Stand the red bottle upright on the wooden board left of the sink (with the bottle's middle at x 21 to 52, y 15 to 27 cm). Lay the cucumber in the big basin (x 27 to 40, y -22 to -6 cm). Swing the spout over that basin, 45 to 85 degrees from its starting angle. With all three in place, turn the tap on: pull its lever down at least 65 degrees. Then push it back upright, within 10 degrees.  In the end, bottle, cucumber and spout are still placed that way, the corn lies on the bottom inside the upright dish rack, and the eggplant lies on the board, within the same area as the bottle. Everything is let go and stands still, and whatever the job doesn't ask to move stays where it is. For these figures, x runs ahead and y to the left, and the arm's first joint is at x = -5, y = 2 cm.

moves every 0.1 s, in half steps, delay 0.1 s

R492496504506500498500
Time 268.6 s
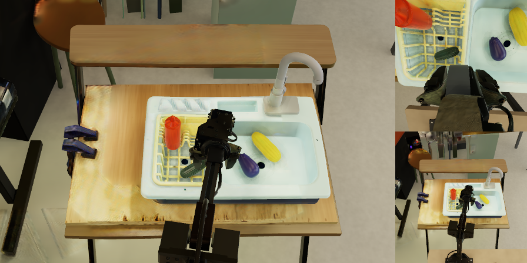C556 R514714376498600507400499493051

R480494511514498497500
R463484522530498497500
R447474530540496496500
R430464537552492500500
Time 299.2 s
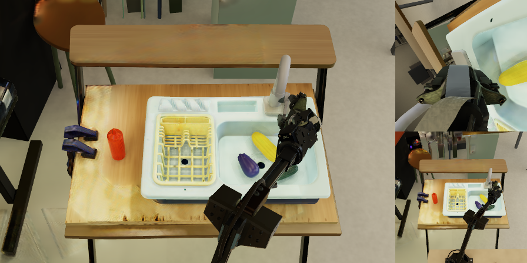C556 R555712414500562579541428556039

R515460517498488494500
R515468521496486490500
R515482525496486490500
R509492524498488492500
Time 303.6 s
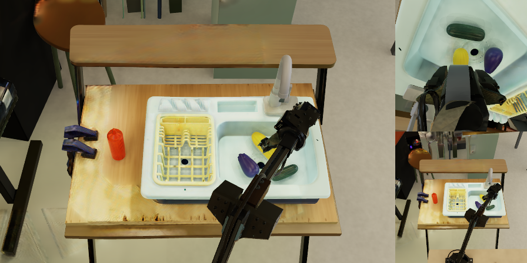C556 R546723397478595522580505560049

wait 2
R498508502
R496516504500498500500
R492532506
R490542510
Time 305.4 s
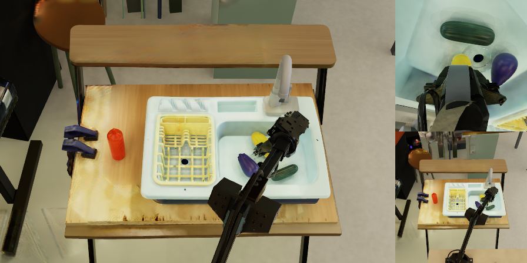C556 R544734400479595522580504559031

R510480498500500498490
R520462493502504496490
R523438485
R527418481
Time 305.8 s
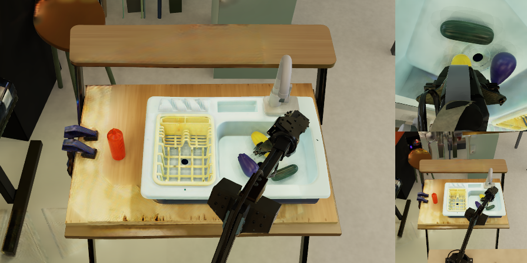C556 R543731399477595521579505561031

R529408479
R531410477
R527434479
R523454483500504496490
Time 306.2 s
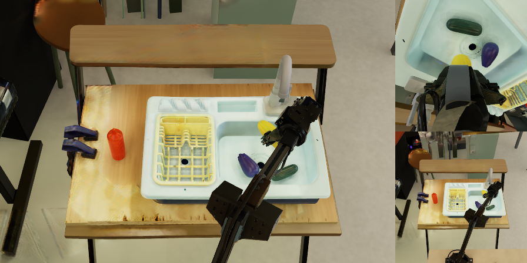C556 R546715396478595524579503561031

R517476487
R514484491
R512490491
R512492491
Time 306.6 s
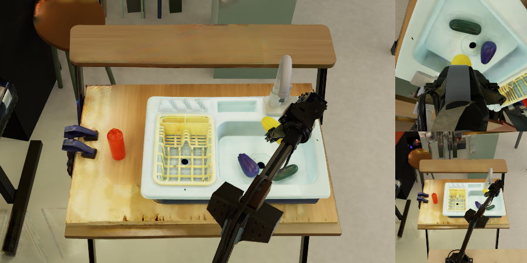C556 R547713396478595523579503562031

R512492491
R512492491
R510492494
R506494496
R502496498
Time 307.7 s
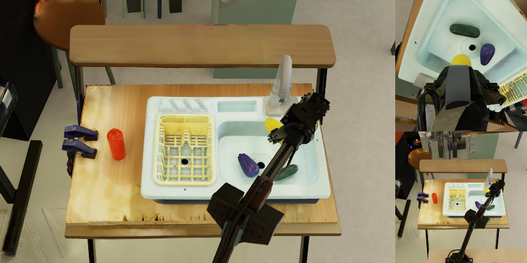C556 R547713393478595521580505560031

R409500484500484496490
R381492479500478494490
R367492472500476494490
R361494472502476494490
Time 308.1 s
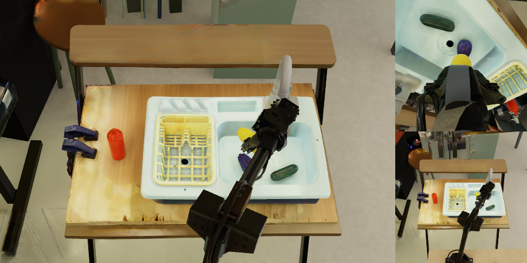C556 R527714387479597516573505568031

R361494472502474494490
R379512477502476494490
R395530485504480496490
R424558493500486500490
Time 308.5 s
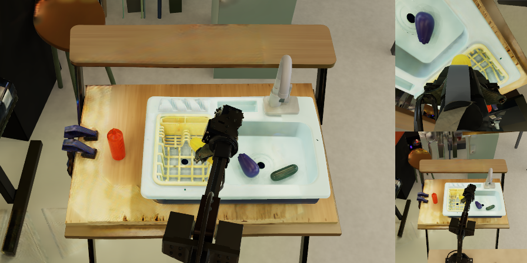C556 R505716383481597513565502576031

R442572503498490502490
R464568504498494502490
R476562503496494502490
R484540503
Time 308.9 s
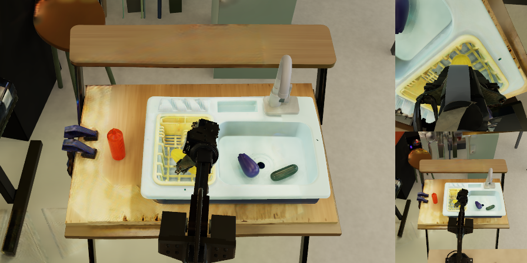C556 R500726383482597513562501578031

R486524501
R486516501500496502514
R488512501500498502514
R488510501500498502511
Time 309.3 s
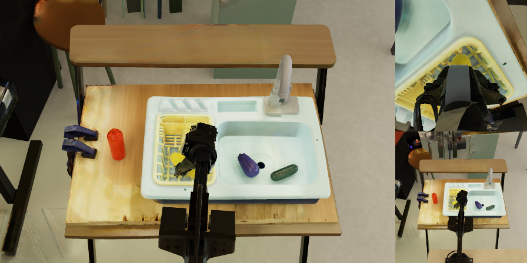C556 R499728383482598513562501578043

R488510501
R488508501
R488508501
R494508500
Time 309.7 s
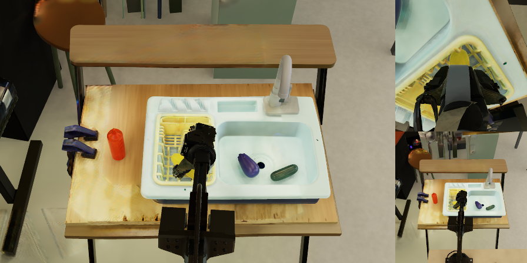C556 R498729383482598513562501579044

R496504500
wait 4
R508482502502502500500
R516464501504504498500
R528440501502506496500
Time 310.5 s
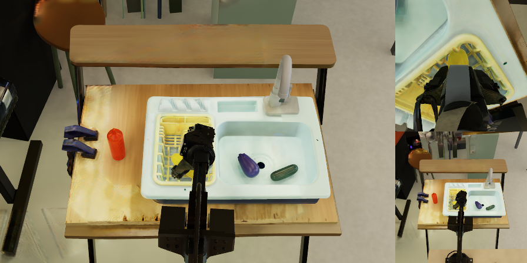C556 R498729383481597512561502579044

R534420496500506496500
R558406499500514490500
R580404500495522486500
R602432505493528484500
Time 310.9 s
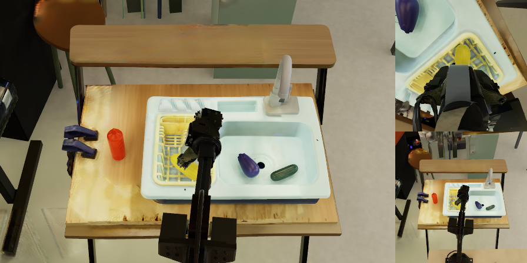C556 R505713383484598510565503576044

R617464509487532483500
R619510509485534483507
R615552509485532485507
R588572500485526489500
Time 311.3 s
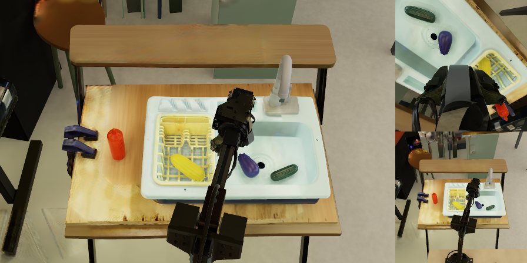C556 R524712386496600504577501563050

R568574495488522493500
R540554492490514494500
R524536493494508496500
R516514495498506496500
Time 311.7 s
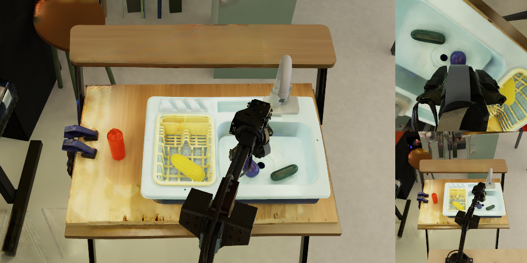C556 R531723386498600500582501557050

R516502495498506496500
R514498495
R514500495
R514500495
R514498495
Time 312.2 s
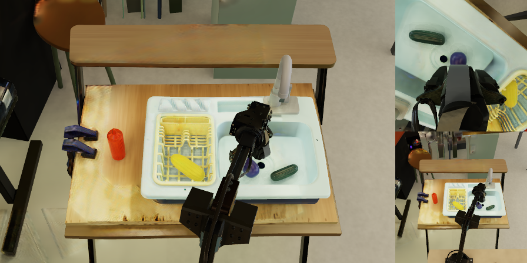C556 R532724386499600499583501556050

R510498498
R506500498
R504500498
hold
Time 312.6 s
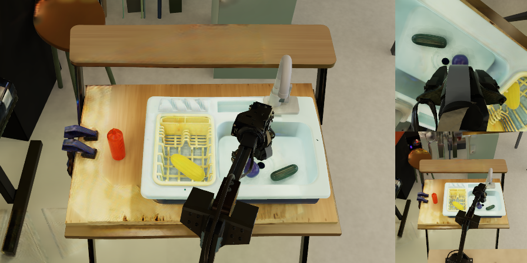C556 R533724386500600499584501555050

hold
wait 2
R498512500500498500500
R496526502
R496544502502496502500
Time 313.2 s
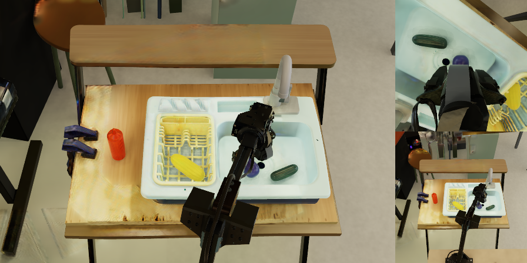C556 R533725386500600499584500555050

R494556500
R490542500
R492526502
R494512504502498502460
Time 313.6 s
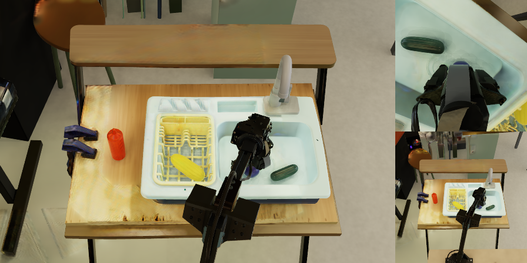C556 R534733386500600499584500555050

R494504502502498502460
R494502502500498502464
R494502502500498502467
R492502502500496502468
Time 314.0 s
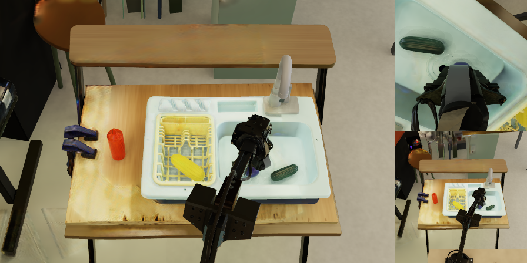C556 R534734386500600499584500555032

R494502502502496502468
R494502502
R496500502
hold
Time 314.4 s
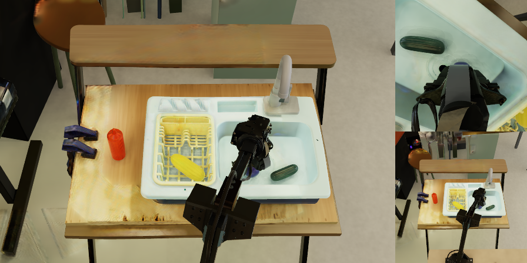C556 R534734386500600499583500556032

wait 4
R500482502
R502464504502500498490
R504438502502502496490
R504418500
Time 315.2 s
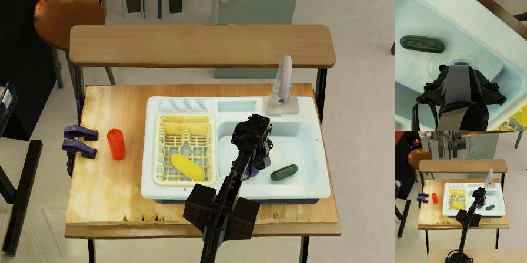C556 R533731386499600498583502556032

R508404500504504496490
R506406500504504496490
R504430498
R504450498
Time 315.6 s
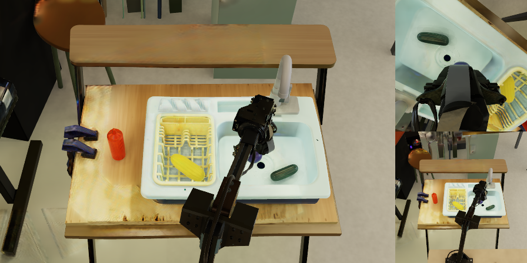C556 R533716386500600500583500556032

R504472498
R504482498
R504488496
R504488496
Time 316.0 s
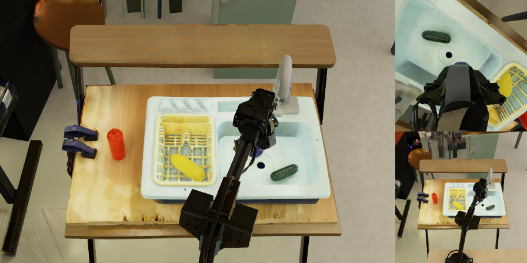C556 R533714387500600501583500556032

R504488496
R504488496
R504490496
R502492498
R502498498
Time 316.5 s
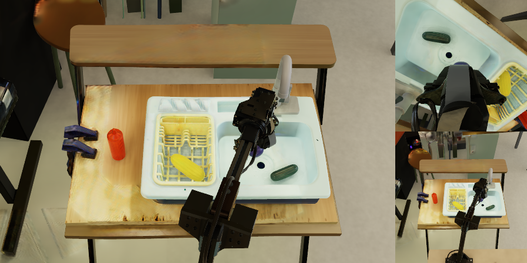C556 R533713386500600500583500555032

hold
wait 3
R482504499498492500490
R464508498498486500490
R436504493498476500490
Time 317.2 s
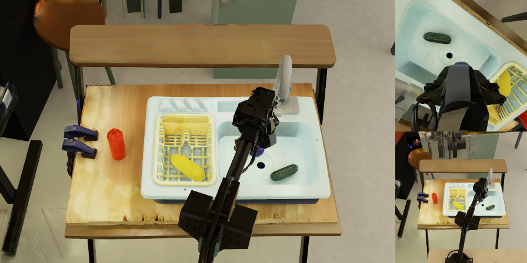C556 R532712385501600499582500557032

R410502492500468500490
R383500491502462498490
R367500488502456498490
R357498488502452498490
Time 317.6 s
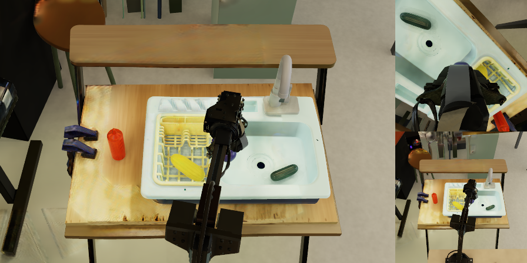C556 R512713382502600497568501573032

R357500486500452498490
R355502489500452498490
R355502487500452498490
R357504484498452498490
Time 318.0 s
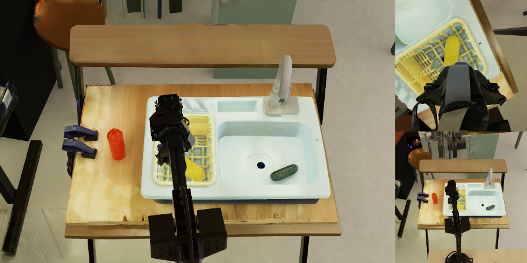C556 R486712379504600499542500591032

R357506482498452498490
R377528484498458496490
R395544485498462498490
R435570487496474498490
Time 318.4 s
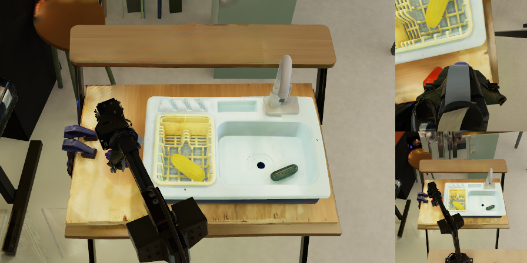C556 R463715376506600499516500599032

R463592490496484498490
R492600494496494496490
R510602502498502498490
R510580500
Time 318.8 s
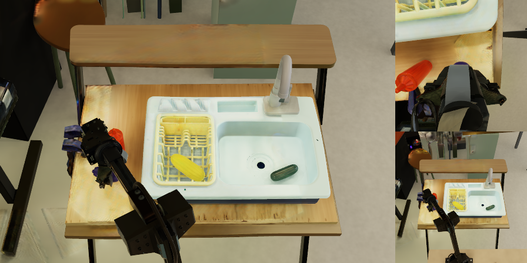C556 R459731376506600500510499599032

R508562498
R504538502
R504524502
R504516502498502500514
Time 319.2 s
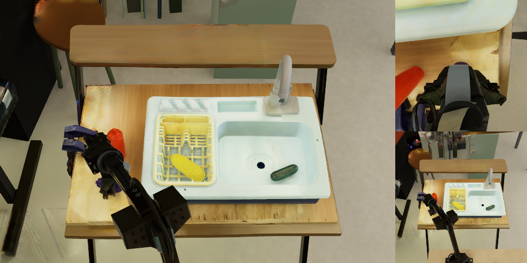C556 R459738375507600499510500600032

R504512502500502500514
R502512502500502500512
R502510502
R502510500
